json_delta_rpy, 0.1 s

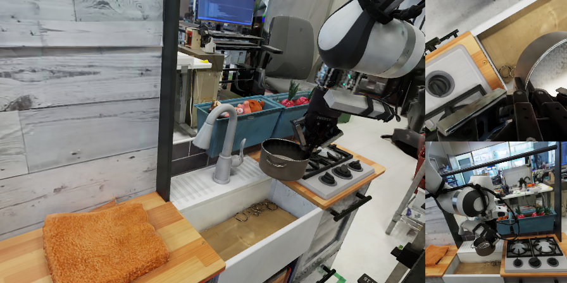R 631 -167 221, 3 11 -99, 44 89 11, 6. Camera 314 394 519, 69 -57 -44, -58 -80 13

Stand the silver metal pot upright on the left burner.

{"arm": {"position": {"x": 3.1, "y": -10.6, "z": 0.6}, "rotation": {"roll": 0.0, "pitch": 0.1, "yaw": -0.3}, "grip": 0.00}}
